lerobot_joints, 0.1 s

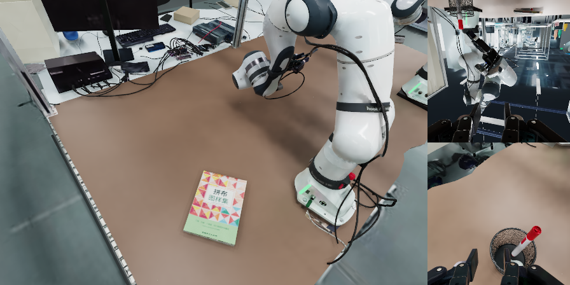R joints 23 -10 19 -154 56 125 -136, 188 -181 165, -46 44 -77, 69 72 0, 36. L joints 10 30 -21 -127 -82 87 -25, 408 172 252, -27 -95 17, 96 -27 1, 33. Camera -54 1148 773, 46 -46 -76, -64 -77 8
{"right_j1.pos": 22.6, "right_j2.pos": -9.7, "right_j3.pos": 18.9, "right_j4.pos": -154.0, "right_j5.pos": 55.5, "right_j6.pos": 124.5, "right_j7.pos": -136.0, "right_grip.pos": 41, "left_j1.pos": 10.3, "left_j2.pos": 30.2, "left_j3.pos": -20.8, "left_j4.pos": -127.5, "left_j5.pos": -82.2, "left_j6.pos": 86.9, "left_j7.pos": -25.4, "left_grip.pos": 38}

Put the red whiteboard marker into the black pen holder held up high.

{"right_j1.pos": 19.7, "right_j2.pos": -13.4, "right_j3.pos": 15.8, "right_j4.pos": -152.3, "right_j5.pos": 50.0, "right_j6.pos": 117.9, "right_j7.pos": -134.1, "right_grip.pos": 41, "left_j1.pos": 10.3, "left_j2.pos": 30.2, "left_j3.pos": -20.8, "left_j4.pos": -127.5, "left_j5.pos": -82.2, "left_j6.pos": 86.9, "left_j7.pos": -25.4, "left_grip.pos": 38}
